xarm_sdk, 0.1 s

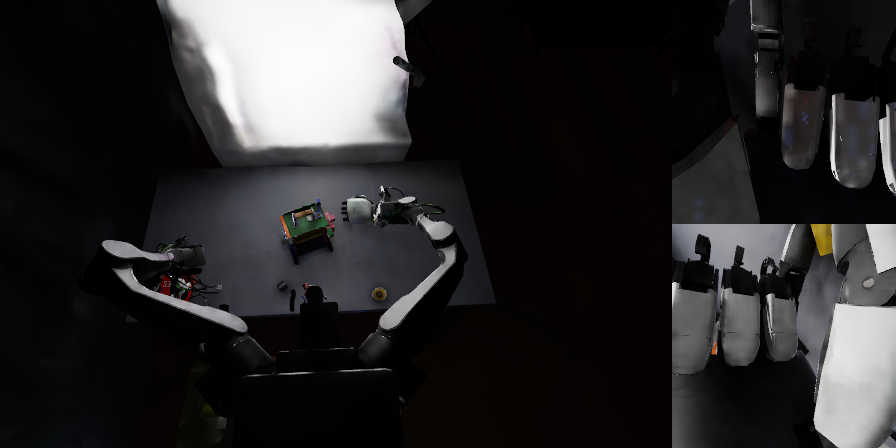R 537 -163 12, 22 0 -98, -1 -100 0, 19, tips 39 96 69, 41 51 75, 24 76 9, 40 74 -4, 55 72 -17. L 231 471 72, 18 -2 -98, 11 99 0, 29, tips 32 -98 73, 32 -43 75, 19 -71 12, 33 -72 -1, 47 -71 -13. Camera -169 -33 1194, 48 -3 -88, -4 -100 1
right.set_servo_cartesian([537.5, -163.5, 12.3, -179.8, -12.5, -0.7])
right.set_gripper_position(165)
right.move_thumb(39.4, 96.2, 69.3)
right.move_index(41.4, 50.9, 75.4)
right.move_middle(23.8, 75.8, 8.7)
right.move_ring(40.0, 74.4, -4.0)
right.move_little(54.9, 72.5, -16.8)
left.set_servo_cartesian([231.3, 471.3, 71.9, -179.8, 10.3, 174.0])
left.set_gripper_position(256)
left.move_thumb(32.3, -98.3, 72.6)
left.move_index(32.2, -43.1, 75.1)
left.move_middle(18.8, -71.1, 11.6)
left.move_ring(33.1, -72.0, -1.0)
left.move_little(47.2, -71.1, -13.4)

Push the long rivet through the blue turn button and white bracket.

right.set_servo_cartesian([535.7, -160.7, 9.5, -179.4, -12.2, -0.7])
right.set_gripper_position(0)
right.move_thumb(39.5, 94.0, 68.8)
right.move_index(41.3, 52.6, 74.8)
right.move_middle(23.8, 75.8, 8.8)
left.set_gripper_position(302)
left.move_thumb(32.4, -98.0, 72.6)
left.move_index(32.2, -43.9, 74.9)
